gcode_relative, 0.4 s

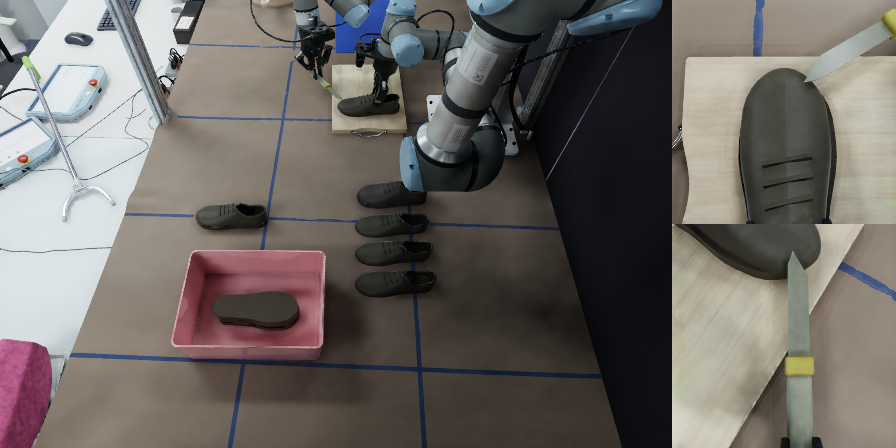R 494 -176 50, -14 22 -97, 84 54 0, 18. L 300 -42 66, 16 1 -99, 4 -100 0, 46. Camera 382 1123 1031, 2 -57 -82, -100 -3 -1

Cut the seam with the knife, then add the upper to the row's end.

T1 G91 G1 X4.4 Y-17.5 Z14.2 A0.0 B0.0 C0.0 S0.3
T2 G91 G1 X0.0 Y0.0 Z0.0 A0.0 B0.0 C0.0 S5.9
